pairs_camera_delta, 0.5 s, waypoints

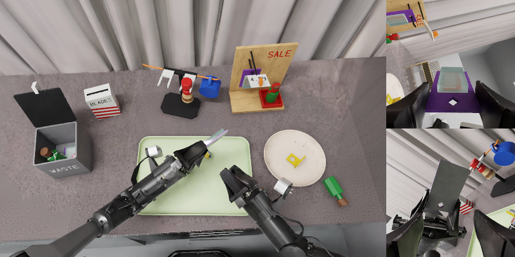R 93 107 654, -59 -75 30, 42 4 91, 60. L 23 53 674, 80 -60 4, -6 -15 -99, 56. Camera 848, -2 -46 -89

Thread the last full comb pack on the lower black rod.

R: position x=+3 y=+23 z=+15 rotation rx=+4.2 ry=+18.0 rz=-19.2 | L: position x=+39 y=-1 z=+25 rotation rx=+10.6 ry=-21.7 rz=+5.0 grip=-10
